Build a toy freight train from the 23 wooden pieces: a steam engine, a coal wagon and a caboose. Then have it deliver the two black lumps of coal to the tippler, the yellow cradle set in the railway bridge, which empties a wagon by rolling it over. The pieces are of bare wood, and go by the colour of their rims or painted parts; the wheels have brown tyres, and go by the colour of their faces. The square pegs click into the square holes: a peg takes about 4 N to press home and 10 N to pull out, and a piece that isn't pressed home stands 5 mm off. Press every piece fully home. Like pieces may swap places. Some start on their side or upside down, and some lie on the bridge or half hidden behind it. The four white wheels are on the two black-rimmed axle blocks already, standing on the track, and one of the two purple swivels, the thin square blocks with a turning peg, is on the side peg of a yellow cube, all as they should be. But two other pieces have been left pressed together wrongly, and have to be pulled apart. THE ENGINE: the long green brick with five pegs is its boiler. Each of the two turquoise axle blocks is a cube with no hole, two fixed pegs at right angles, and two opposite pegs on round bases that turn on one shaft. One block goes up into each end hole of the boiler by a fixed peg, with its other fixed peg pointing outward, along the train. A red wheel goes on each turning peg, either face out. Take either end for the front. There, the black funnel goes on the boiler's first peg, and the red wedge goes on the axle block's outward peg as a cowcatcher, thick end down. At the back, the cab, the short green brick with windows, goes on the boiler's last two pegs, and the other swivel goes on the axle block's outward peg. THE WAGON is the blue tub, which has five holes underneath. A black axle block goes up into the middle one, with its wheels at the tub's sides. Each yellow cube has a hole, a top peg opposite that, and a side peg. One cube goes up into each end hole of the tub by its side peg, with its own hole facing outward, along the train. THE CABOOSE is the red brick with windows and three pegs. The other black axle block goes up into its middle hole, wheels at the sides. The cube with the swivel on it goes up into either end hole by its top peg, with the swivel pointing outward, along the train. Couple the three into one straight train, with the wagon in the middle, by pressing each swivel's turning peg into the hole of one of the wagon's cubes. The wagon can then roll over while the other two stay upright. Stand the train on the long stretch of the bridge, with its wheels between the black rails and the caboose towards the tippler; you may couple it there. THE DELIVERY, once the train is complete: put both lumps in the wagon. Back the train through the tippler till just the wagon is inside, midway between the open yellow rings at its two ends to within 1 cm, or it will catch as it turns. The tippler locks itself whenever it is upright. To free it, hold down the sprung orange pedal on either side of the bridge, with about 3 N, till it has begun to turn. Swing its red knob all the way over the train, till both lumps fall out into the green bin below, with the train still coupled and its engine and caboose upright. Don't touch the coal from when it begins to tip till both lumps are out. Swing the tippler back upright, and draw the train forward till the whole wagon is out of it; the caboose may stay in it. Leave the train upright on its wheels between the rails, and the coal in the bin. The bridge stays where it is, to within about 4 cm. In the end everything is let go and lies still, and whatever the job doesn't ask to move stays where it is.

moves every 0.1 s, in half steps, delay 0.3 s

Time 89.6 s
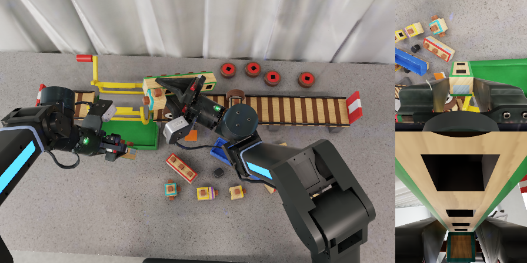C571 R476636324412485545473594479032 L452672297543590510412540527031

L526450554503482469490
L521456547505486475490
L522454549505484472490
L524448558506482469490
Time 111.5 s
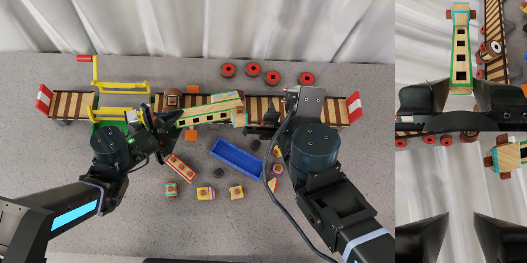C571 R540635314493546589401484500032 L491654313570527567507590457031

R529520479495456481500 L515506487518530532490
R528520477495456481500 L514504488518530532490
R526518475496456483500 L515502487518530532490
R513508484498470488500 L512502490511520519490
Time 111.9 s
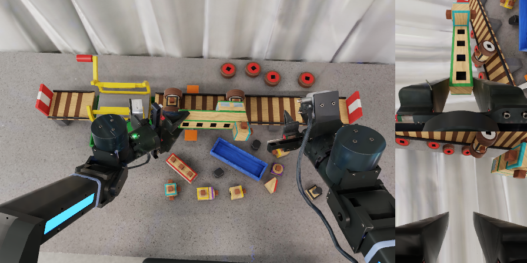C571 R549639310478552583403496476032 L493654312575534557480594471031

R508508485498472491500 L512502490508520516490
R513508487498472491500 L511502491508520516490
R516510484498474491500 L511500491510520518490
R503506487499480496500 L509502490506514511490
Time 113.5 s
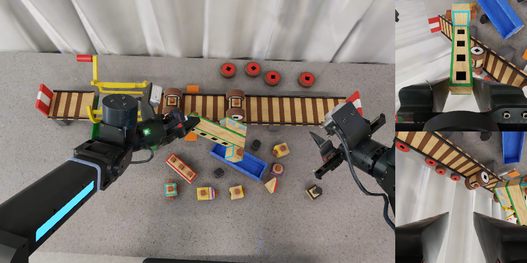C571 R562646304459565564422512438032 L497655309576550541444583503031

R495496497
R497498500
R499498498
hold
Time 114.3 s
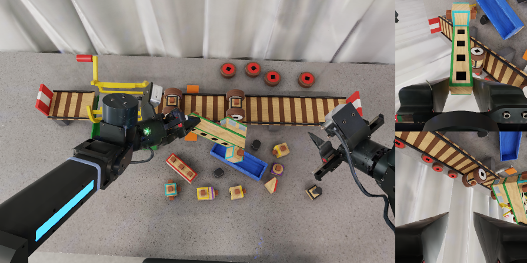C571 R561645304456563564423510437032 L498654309576550541444583503031

R535524473493462482500 L505508491522526523490
R534524472493462482500 L504510489525526518490
R534522472492462484500 L503510487529528510490
R535524471492462484500 L507508486529530504490
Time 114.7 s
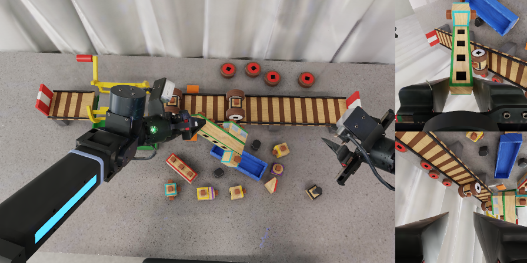C571 R569648302452570553438516423032 L501653308575556534435573523031

R538526471492462484500 L507508484531532500490
R540526470490462482500 L506506485533532499490
R538526468490462482500 L504506486533532499490
R537524467489462483500 L506504485532532497490
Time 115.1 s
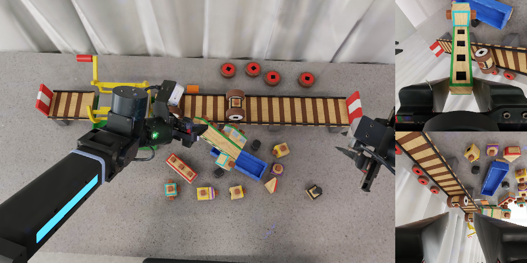C571 R577651299449576540458519411032 L502653306578554531438563547031

R540526467487462482500 L504506483532532497490
R540526467487460482500 L506506482532532497490
R539524465487460482500 L506506482532532497490
R539524465487462485500 L506506482532532497490
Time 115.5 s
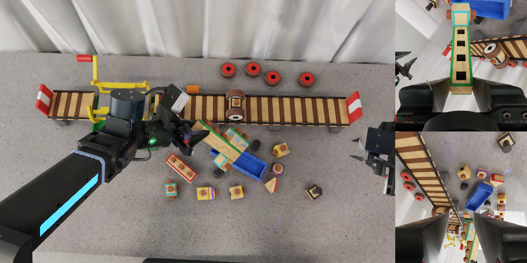C571 R585655295451583527481520404032 L503653304584548525450551570031

R540524464487462485500 L505506481532532497490
R540524464486462483500 L506504482532532497490
R540524464486460483500 L506502482532534497490
R543524464486460483500 L505504481529534497490
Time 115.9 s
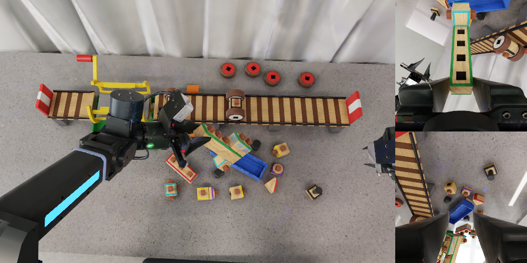C571 R593659292457589513506517402032 L504654301589542517466535587031

R542524463486460483500 L503506479529532497490
R540524464486462483500 L503506479529532497490
R522532466487466487500 L503506479527532495490
R507542471488470489500 L505504478527532495490
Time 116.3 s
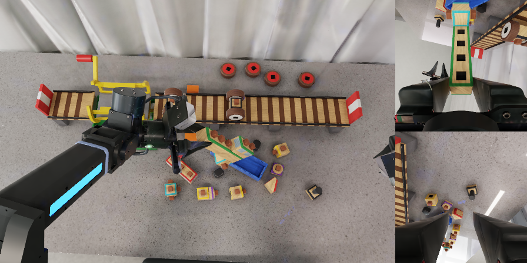C571 R602664288467594500531511405032 L505654299592538508485516598031

R476552478489480493500 L502504477523530496490
R458558483492488496500 L503504479520526496490
R456548487493494498500 L503504479513522497490
R457544489495498497500 L505504481510518497490
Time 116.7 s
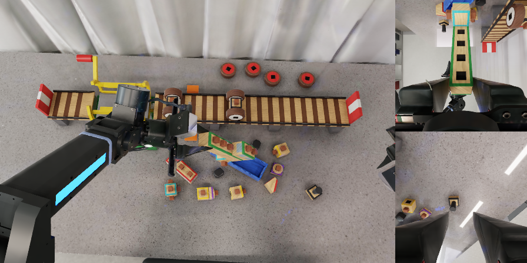C571 R605670284477597491549504413032 L506654297593537498504496600031

R450546490 L503502482509518495490
R444550489 L503502482509518495490
R449546488 L502502480507518496490
R457540489 L503502479506516495490
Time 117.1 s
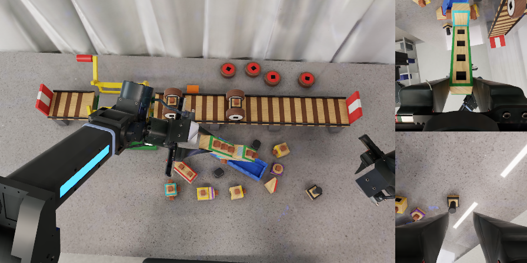C571 R597680282478597489553502415032 L507654296592538491516482597031

R464534488 L503500482503514495490
R470528489 L503500485501512494490
R474526488494502502500 L503500485499510496490
R481524487494502502500 L502500483497508497490
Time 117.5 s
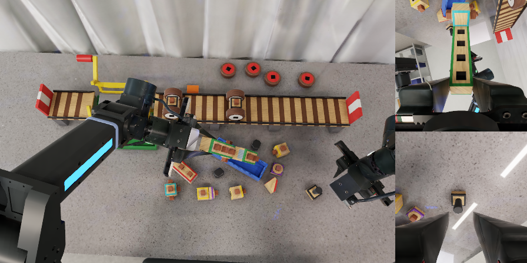C571 R588688282480597489554501416032 L507654295591538486525473593031

R484520487494500502500 L503500485497508497490
R486516486494500502500 L501500486497506497490
R486516486494500502500 L500502487495506497490
R487516485494502502500 L500502487495506497490
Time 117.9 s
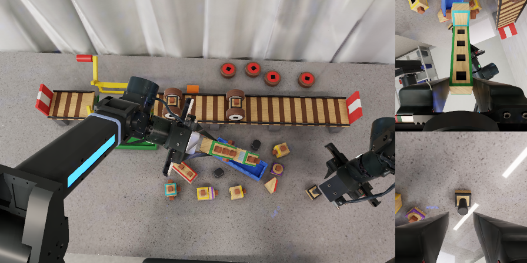C571 R584692282480597489553502415032 L508654294591538483530468590031

R487516485493502501500 L500502487495506497490
R487512485491502502500 L500500487493504498490
R490508485491500502500 L501500489492502496490
R494504484494500502500 L501502489490500498490
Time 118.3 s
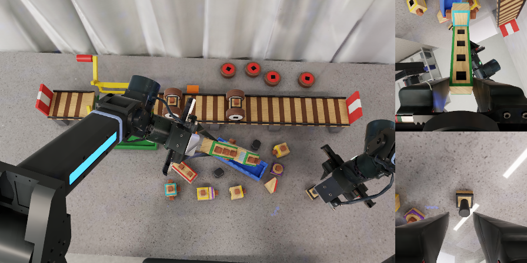C571 R583695282479597490553502415032 L508654294590539482533464587031

R496502485494500502500 L501502489490500498490
R496502485494500502500 L500502490490500498490
R497500487493500501500 L499500493493500498490
R495500488494500502500 L499500496
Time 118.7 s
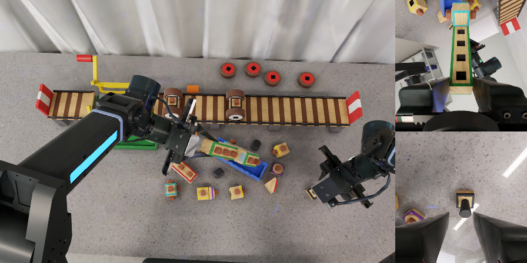C571 R582696281479597489553502415032 L508654294590539481534463587031

R498502491
R498502494
hold
hold
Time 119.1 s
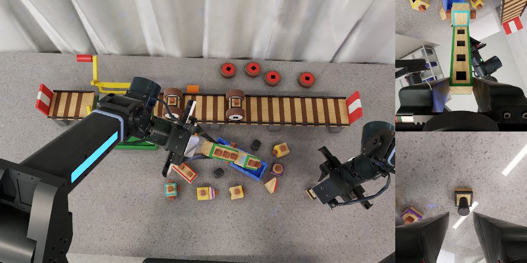C571 R582696280479597487553501415032 L508654292591537479534466588031

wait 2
R497516497
R495528497
R494528499
R495522504
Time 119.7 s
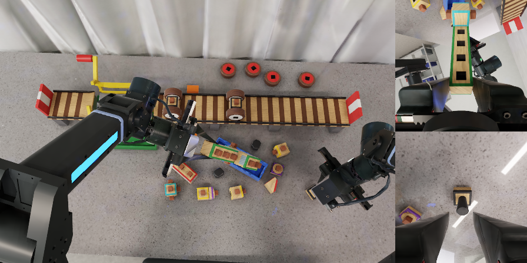C571 R581696279478597486553500415032 L508654292591537479534466588031

R497520503
R497520503
R497518503
R498512504
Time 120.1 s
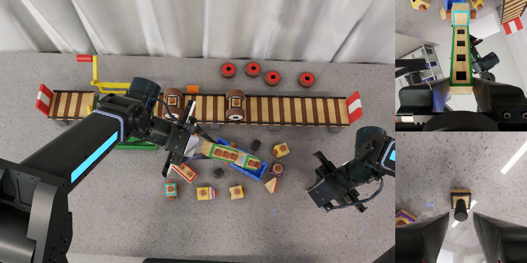C571 R580701278478597486554500416032 L508654292591537479534466588031

R497512503
R497514503
R497512503
R498506504
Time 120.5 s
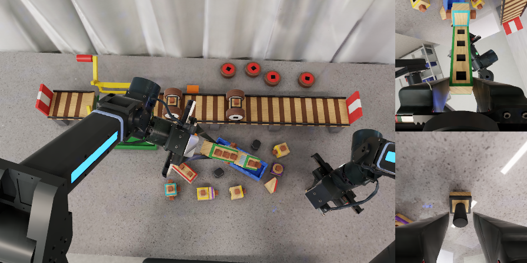C571 R580704278478597486554500416032 L508654292591537479534466588031

R499502506
R498502504502500499468
R498502504502500499468
R500500503502502499482
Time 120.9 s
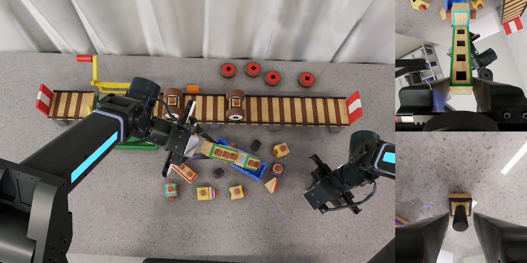C571 R580705278478597486554500416032 L508654292591537479534466588031

R500500503500502500484
R500500503500500500484
R500500503500500500484
hold
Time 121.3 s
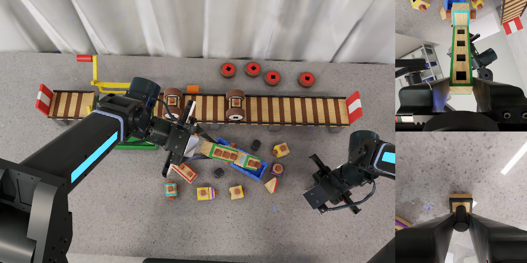C571 R579705278479597486553499415017 L508654292591537479534466588031

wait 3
R498478501
R496456501503498500490
R484434500507494502490
R472428497509492505490
R475450495507494505490
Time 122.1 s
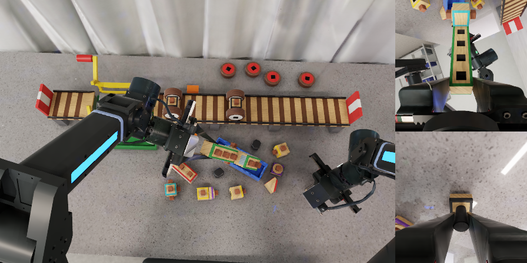C571 R579705278479597486553500415017 L508654292591537479534466588031

R469454494509490505490
R459448495515486506490
R453440500519484507490
R452442501519484510490
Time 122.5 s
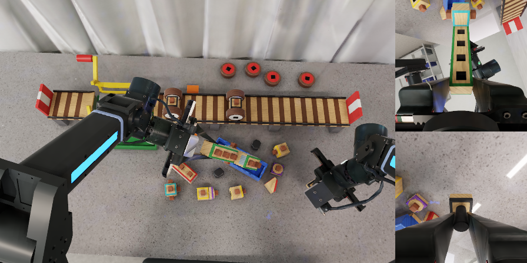C571 R576693280478597492555506417017 L508654292591537479534466588031

R450442500520484509490
R448440499520484509490
R448440499520484509490
R448442499520484509490
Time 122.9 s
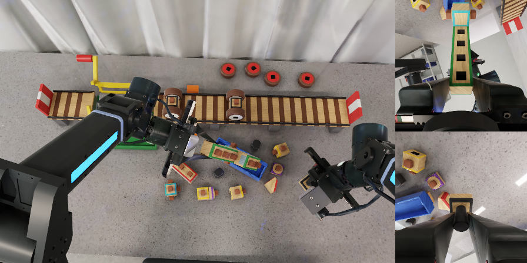C571 R567682280473596502563519425017 L508654292591537479534466588031

R448442499522484508490
R445442499523482509490
R443442500523482509490
R450450500522484508490
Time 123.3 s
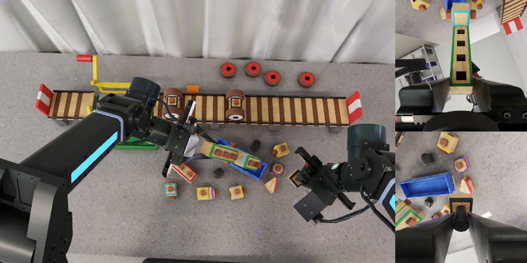C571 R557671280468594513569533435017 L508654292591537479534466588031

R446454501523484509490
R440456503527484511490
R451462507523488509490
R450462508525488508490
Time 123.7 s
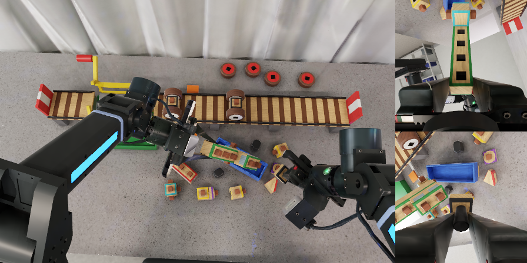C571 R546661280461589521574545450017 L508654292591537479534466588031

R442460509529484510490
R452466508523486509490
R451464510525488511490
R448462507526486510490
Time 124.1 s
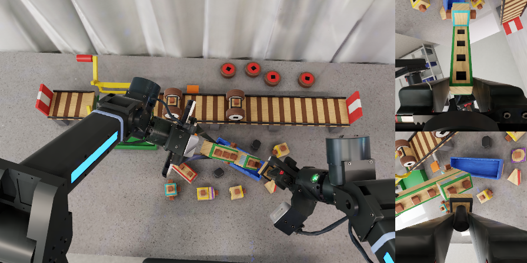C571 R536655280453583529576555465016 L508654292591537479534466588031

R455462509523488509490
R462468511520492509490
R466474510518492506490
R469476510516494507490
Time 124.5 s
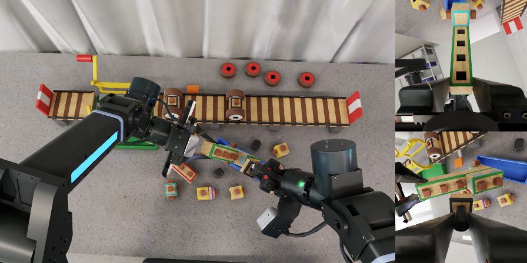C571 R526650280445576535575563481016 L508654292591537479534466588031

R478478511515496506490
R481484511511498504490
R483488511510500502490
R485492513507500502490
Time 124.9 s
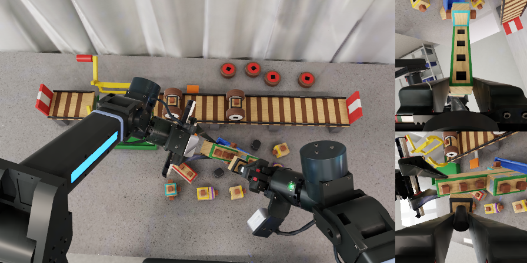C571 R520647280440571538574567491016 L508654292591537479534466588031

R487492513507502502490
R487492513507502502490
R487490516510502502490
R493492514507502502490
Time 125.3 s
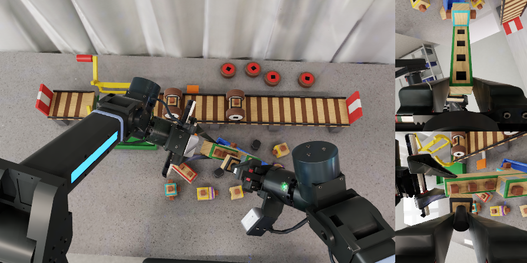C571 R516646281438569538573568495016 L508654292591537479534466588031

R499490511506502501490
R501492507
R501490507
R501492507
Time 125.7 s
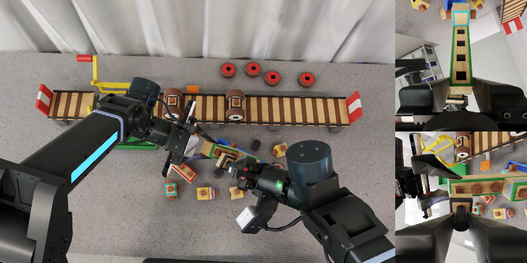C571 R514646282437567539572569497016 L508654292591537479534466588031

R504492507
R502492506
R501494504
R501496504
hold
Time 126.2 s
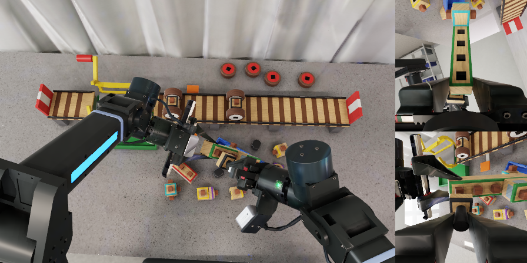C571 R514646282438567540573569497016 L508654292591537479534466588031

hold
hold
hold
R489504506
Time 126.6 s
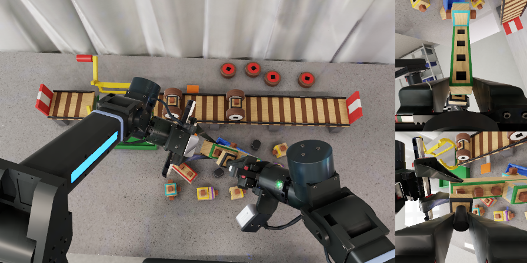C571 R515645283438567541572569498016 L508654292591537479534466588031

R480508514498500501490 L502500499
R482510513
R486508509
R492506506
R497506505
R502506509499502498490
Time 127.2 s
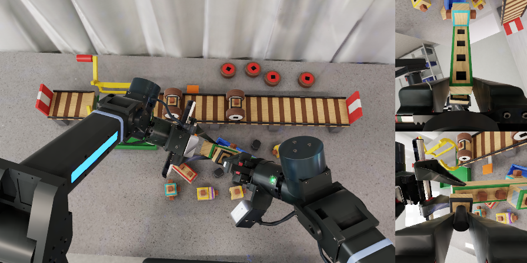C571 R512646285438567541572569497016 L508654292591537479534467588031

R506506511
R512508514500504497490 L502496496
R516508516502504496490 L501496494
R515506511503504495490 L502494493
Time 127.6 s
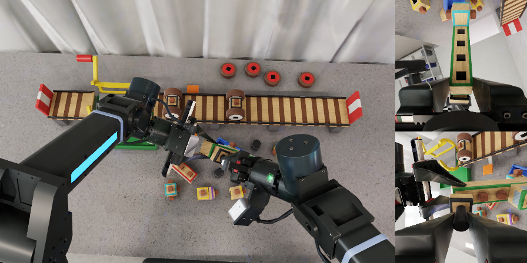C571 R511647286437567540572569497016 L508655293590538480533466588031

R513504510503504495490 L503494495
R513506513505504493490 L502494496
R512508514505506493490 L502496496
R510508515502498499490 L502496496
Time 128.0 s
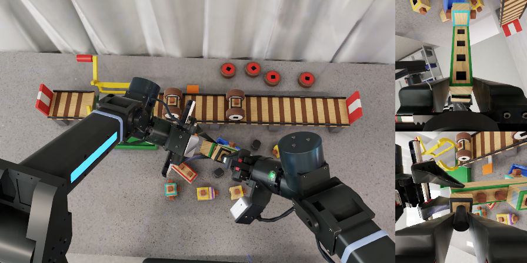C571 R512647286437567539571570496016 L508655293590538480533466588031

R508510516501490504490 L502496496
R506508513499478511490 L503496497
R503506510498470517490 L505494496
R498504507500474516490 L508492494498502494490
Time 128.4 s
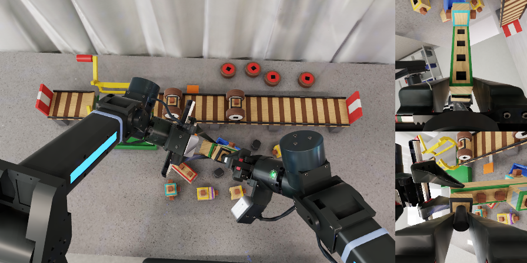C571 R512648286434566537570571497016 L507655293590538480533467588031

R494502505502480512490 L507492496501502494490
R492504506504484502490 L511486494501504492490
R492504509505482496490 L515482490500506490490
R494504508506492492490 L520476486498506486490
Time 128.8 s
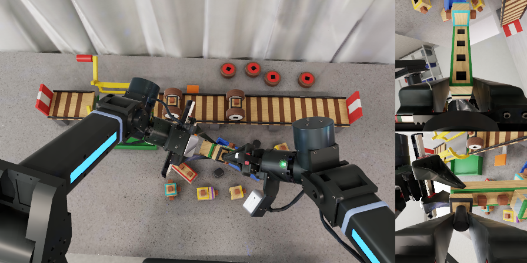C571 R512648287423559524561579504016 L508655292590538480533467588031

R494504505508502491490 L523472484497508484490
R494504505508506491490 L526468481497510481490
R495504507508504494490 L526470481499508483490
R496506508504506502490 L529466481497510481490
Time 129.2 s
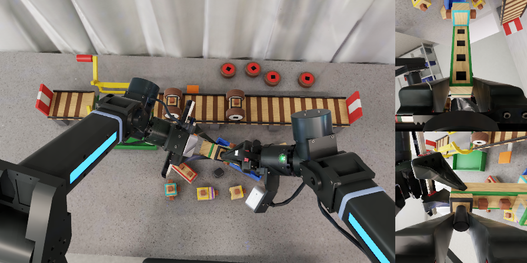C571 R512648287422559519561579508017 L508654292591536480533468589031

R495508507502510509490 L532462479496510480490
R495506507499512511490 L532458476495510478490
R498506510499504511490 L533456478494510477490
R498506510499494508490 L532456479495510475490
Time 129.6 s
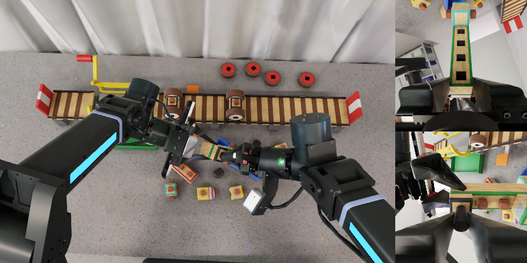C571 R512649287423559522562578507017 L508654292591536479533466588031

R496504508503494500490 L532456479497510474490
R496502508507496489490 L532454479498512476490
R495504507508498488490 L531454477498512476490
R495506507507498489490 L531458477498512476490
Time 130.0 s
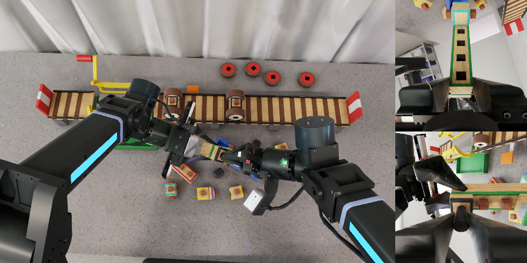C571 R512649287419554522556582504016 L508654292591537479533469589031

R496508508506498492490 L531460477496510477490
R496508508506498495490 L531460477496510477490
R495508507506498495490 L531460477496510477490
R495506507505498496490 L531460477496510477490
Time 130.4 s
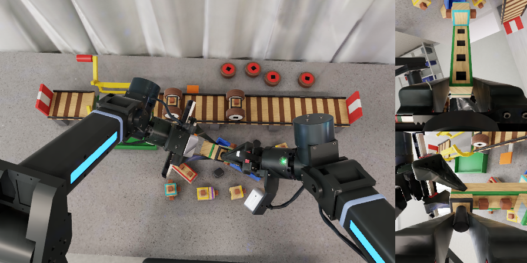C571 R512648287420557521559581505016 L508654292591536479533467588031

R495506507505500496490 L531460477495510475490
R495506507506500498490 L529458476496510477490
R495506507506500498490 L529458476496510477490
R495506507506500498490 L531458477495510478490
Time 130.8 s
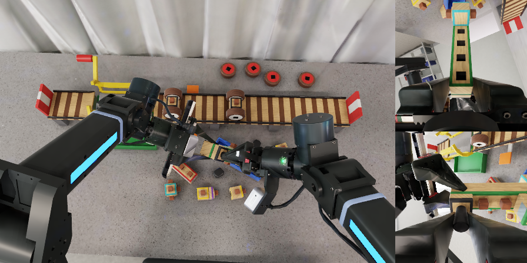C571 R512648287421557521559580506016 L508654292591536479533467588031

R495504509506498498490 L529458479495510478490
R497502505505498493490 L521470485497508484490
R498502504504498492490 L512480490498506488490
R500502503505498491490 L509490495499504493490
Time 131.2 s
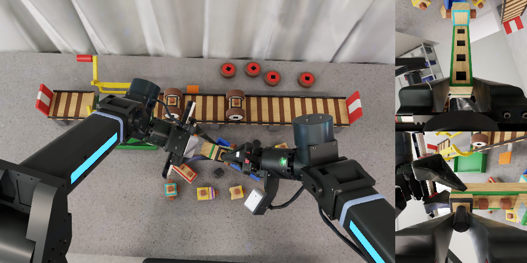C571 R512649287421557521559580506016 L508654292591536479533467588031

R501502502506498492490 L504496499502502496490
R503502503506498492490 L503502503502500499490
R503504503505496493490 L499508506503498503490
R504504502504496492490 L495512507502498506490
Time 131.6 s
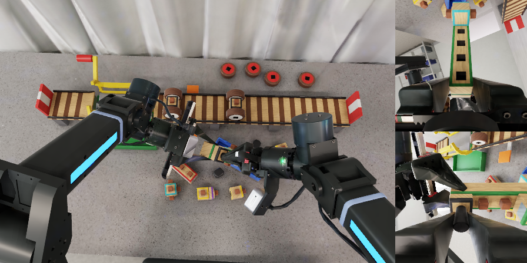C571 R512648287421559520561579505016 L508654291591535479533468589031

R503506500499502506490 L492518509502498509490
R503508500497508518490 L488524510503496513490
R503504500498508520490 L489522512505496512490
R501498502499502506490 L490518513505496509490
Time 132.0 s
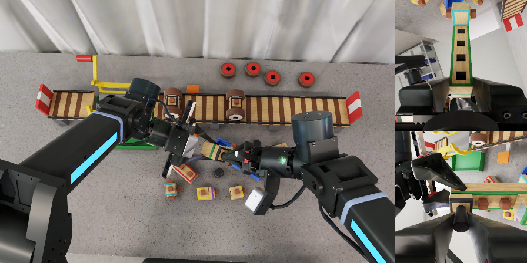C571 R512648287422560520562578506016 L508653291591534479533467588031

R500496503501498492490 L490514513505496506490
R500496503501498492490 L489514515505496506490
R503500503503498495490 L489518515505496509490
L489520512505496509490
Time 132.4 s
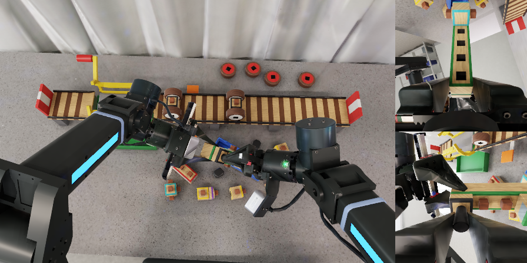C571 R512649286419555521557582504016 L508654291591536478534468589031

L491518510505498509490
L491518508503498510490
L491516508502498509490
L492514506502498509490
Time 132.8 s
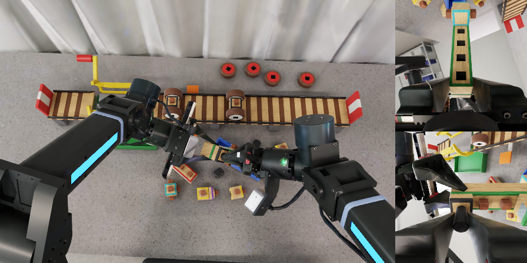C571 R512648287421557521559581506016 L508654291591535479533467588031

L492514506502498509490
L492514506502498509490
L492514506502498509490
R500502500 L497506503501498504490
L503498500502500499490
L502498499500500500516
L502498499499500498516
L502498499499500498514
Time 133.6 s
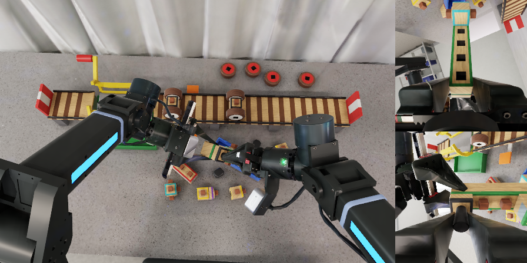C571 R512648287421557521559580506016 L508654292591536479534467588031

R494498499 L506490495498502494500
R494498499 L509490492498502494500
L509490492498502494500
L509490492498502494500
